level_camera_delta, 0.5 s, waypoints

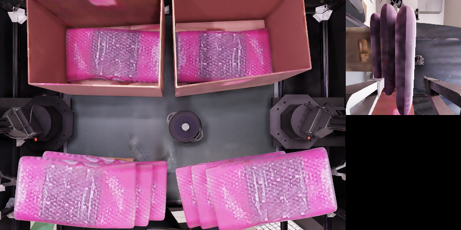R 499 711 -165, -98 -1 -19, 1 -100 -1, 54. L -501 731 -201, 99 0 -15, 0 -100 -1, 54. Camera 921, 0 100 2, 100 0 0

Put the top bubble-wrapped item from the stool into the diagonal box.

L550501498500500500500
